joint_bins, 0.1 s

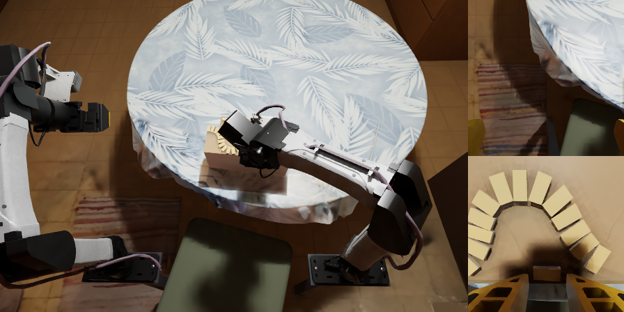R joints 52 95 80 -59 22 54, 271 -66 156, 45 -2 -89, -10 -100 -2, 27. L joints 13 77 98 -83 8 10, 279 354 305, 48 -2 -88, 1 -100 3, 94. Camera -112 -23 841, 48 3 -87, 2 -100 -2

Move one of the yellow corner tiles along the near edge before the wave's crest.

128 121 127 129 128 128 73 128 128 128 128 128 128 255
